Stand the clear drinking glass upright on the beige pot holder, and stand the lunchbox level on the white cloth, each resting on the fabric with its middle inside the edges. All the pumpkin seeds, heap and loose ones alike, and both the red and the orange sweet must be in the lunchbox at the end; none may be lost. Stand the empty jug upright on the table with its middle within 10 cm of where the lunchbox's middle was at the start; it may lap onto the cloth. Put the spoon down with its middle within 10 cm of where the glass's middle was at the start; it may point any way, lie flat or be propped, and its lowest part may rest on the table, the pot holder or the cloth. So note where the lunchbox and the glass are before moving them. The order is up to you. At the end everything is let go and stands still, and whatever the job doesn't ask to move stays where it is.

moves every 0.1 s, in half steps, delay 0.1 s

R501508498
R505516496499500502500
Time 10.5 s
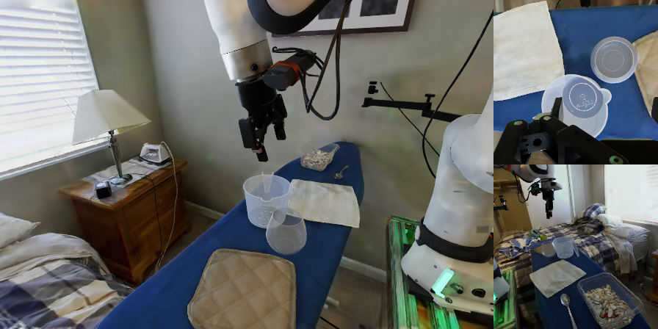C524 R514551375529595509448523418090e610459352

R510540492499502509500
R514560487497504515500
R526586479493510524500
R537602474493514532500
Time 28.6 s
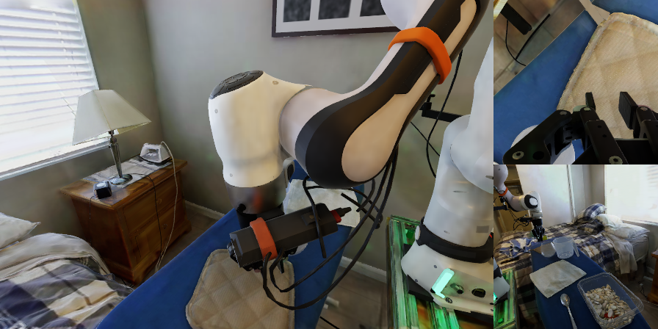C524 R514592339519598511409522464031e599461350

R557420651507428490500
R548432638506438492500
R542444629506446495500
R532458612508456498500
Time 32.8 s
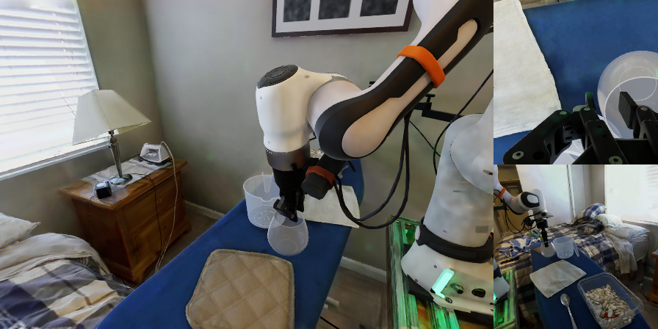C524 R530592374521595523440531426031e614459347

R503508509
R503508509502502504468
R504506508503502502468
R504504505503502502472
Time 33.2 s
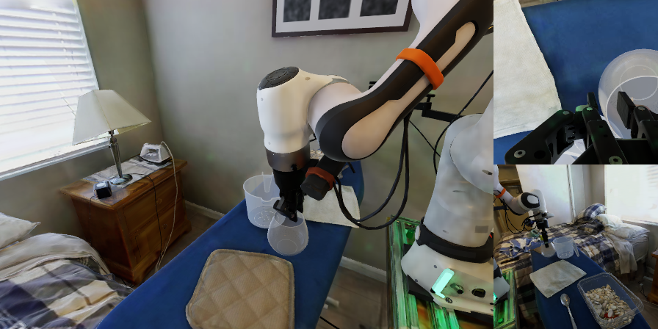C524 R530593375520595523439531427018e613459347

R502502501502500501482
R501498498502500501492
R501498498502500501492
R501498498502500501492
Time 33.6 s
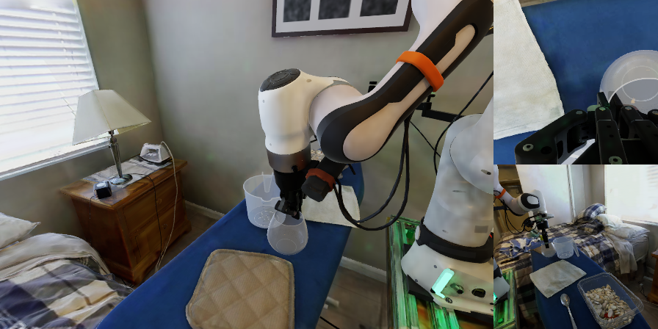C524 R530593376520595524439531427007e613459347

hold
hold
hold
hold
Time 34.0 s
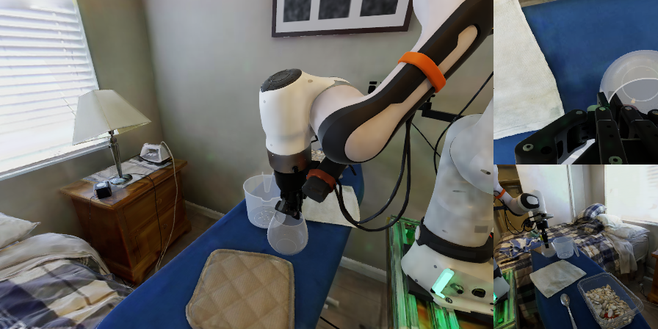C524 R531593376519595524439531427007e614460346

R498488499
R498480496
R489460488
R483442479
R480440472
R481444468
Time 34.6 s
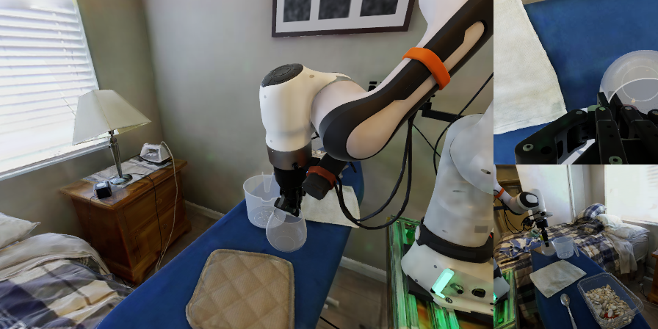C524 R529589375518595526438532428007e616460345

R488460472
R494474477493500495492
R498484482493500495492
R499486484493500495492
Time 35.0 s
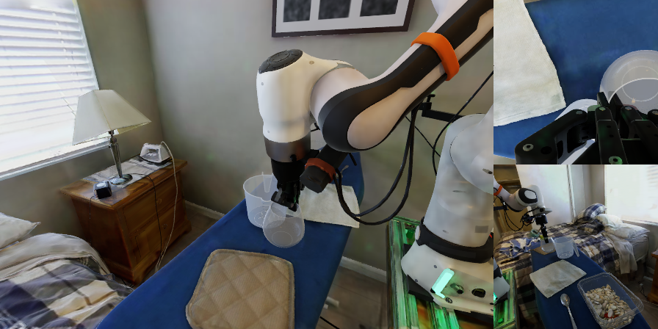C524 R528585374518595527438532428007e618460344

R499486484493500495492
R499486484493500495492
R497488486495498497492
R497492491
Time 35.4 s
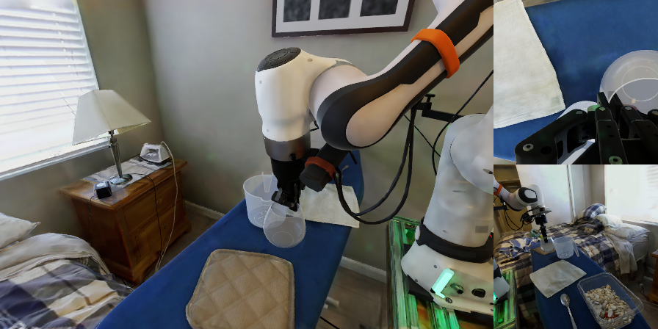C524 R528584372519595525438532428007e618460344

R498496496
hold
hold
hold
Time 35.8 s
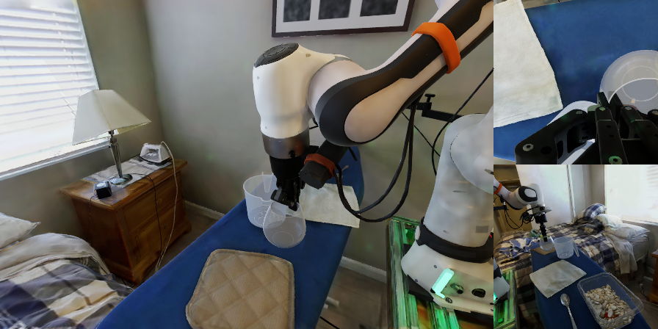C524 R527583372519595525439531427007e618460344

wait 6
R493504493
R486504485
R463504462
R443506441
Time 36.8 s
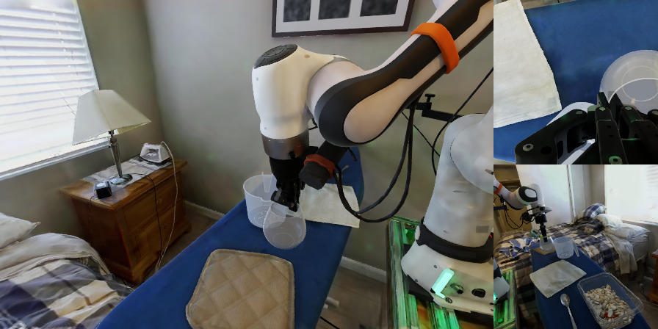C524 R526584370519595524440531426007e616460345

R416510411
R398514391
R393520390
R395528399
